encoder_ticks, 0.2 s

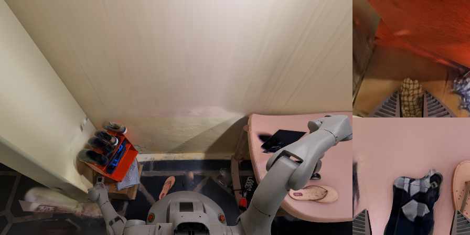R joints 104 -6 117 -74 -118 -63 -48, 354 -652 817, 0 -32 -95, -98 -17 5, 119. L joints 48 24 -39 -72 32 45 -50, 401 682 231, 43 18 -89, 15 -98 -12, 32. Camera -60 32 1655, 66 3 -75, 2 -100 -3
3230,1981,3383,1209,710,1328,1502,119,2595,2320,1608,1232,2412,2559,1479,32

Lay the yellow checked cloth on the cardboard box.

3230,1981,3383,1209,710,1328,1502,120,2591,2324,1612,1238,2413,2562,1477,56
